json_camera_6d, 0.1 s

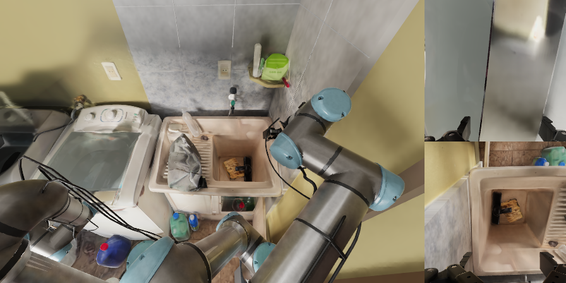R 259 -8 666, 0 23 97, -100 -3 1, 88. L -712 285 874, -15 -17 97, 14 97 19, 87. Camera 1354, -2 -66 -75
{"right": {"position": [0.259, -0.008, 0.666], "rotation": [-0.035, 0.972, -0.234, -0.999, -0.034, 0.009], "gripper": 0.088}, "left": {"position": [-0.712, 0.285, 0.874], "rotation": [0.978, -0.166, 0.123, 0.141, 0.971, 0.194], "gripper": 0.087}}

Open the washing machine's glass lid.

{"right": {"position": [0.259, -0.008, 0.666], "rotation": [-0.035, 0.972, -0.234, -0.999, -0.034, 0.009], "gripper": 0.088}, "left": {"position": [-0.712, 0.278, 0.873], "rotation": [0.979, -0.165, 0.123, 0.140, 0.971, 0.195], "gripper": 0.088}}
